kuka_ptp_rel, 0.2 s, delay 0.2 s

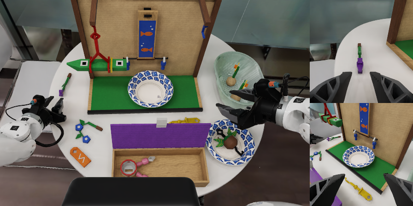R joints -61 20 38 -122 82 -1 22, 388 -267 253, 67 58 -47, 65 -76 0, 55. L joints 24 -30 29 -85 -89 -29 19, 539 283 36, 91 -18 -37, -20 -98 0, 25. Camera 3 -3 847, 53 -8 -84, -6 -100 6

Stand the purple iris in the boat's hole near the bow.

R: GRIP(54.6)
L: PTP_REL {A1 0.06, A2 -1.58, A3 -0.41, A4 1.87, A5 -1.04, A6 1.06, A7 -0.07}
L: GRIP(25.6)
